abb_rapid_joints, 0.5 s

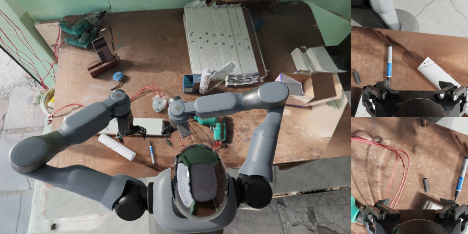R joints -138 -70 108 113 -1 19 -72, 323 45 103, 2 8 -100, -35 93 7, 103. L joints 105 31 -68 -117 -18 -38 77, 287 255 117, -27 -4 -96, -14 99 0, 103. Camera -28 53 1201, 37 -1 -93, -6 -100 -1
T_ROB_R: MoveAbsJ [-138.4,-69.7,108.5,112.6,-0.7,19.2,-72.3], vmax, fine, tool0;
T_ROB_R: g_MoveTo 103.2;
T_ROB_L: MoveAbsJ [105.3,30.9,-67.9,-116.8,-17.9,-38.3,76.8], vmax, fine, tool0;
T_ROB_L: g_MoveTo 103.2;

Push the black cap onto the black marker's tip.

T_ROB_R: MoveAbsJ [-139.0,-78.7,108.3,111.7,-4.1,23.0,-73.9], vmax, fine, tool0;
